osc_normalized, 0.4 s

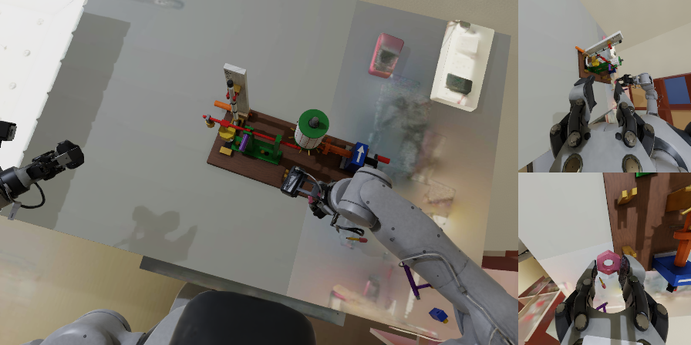R 402 -108 126, 5 26 -97, 97 -24 -1, 39. L 335 439 304, 74 -63 -24, -14 -49 86, 32. Camera 242 4 1031, 21 6 -98, 26 -97 0

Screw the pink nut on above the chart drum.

[0.387, 0.133, 0.437, -0.012, -0.002, -0.256, 1.00, 0.000, 0.000, 0.000, 0.000, 0.000, 0.000, 0.47]
